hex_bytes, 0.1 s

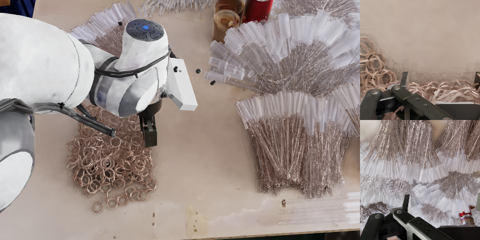R 443 501 354, 1 89 46, -100 3 -2, 88. L -81 875 521, -6 100 -1, 22 1 -98, 88. Camera 890, 0 85 53, 100 0 0

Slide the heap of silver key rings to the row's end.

800800800800800800000800800800800800800013
